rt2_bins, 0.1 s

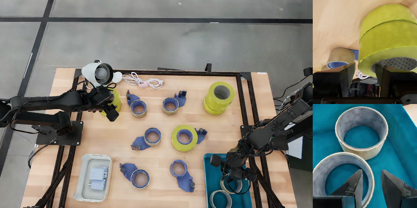R -213 -276 75, -59 24 -77, 35 94 2, 21. L 123 245 90, 38 -43 -82, 75 67 0, 36. Camera -305 20 1040, 42 1 -91, 2 -100 0

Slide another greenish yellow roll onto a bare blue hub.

0 127 130 135 127 128 119 255 128 128 128 128 128 128 255
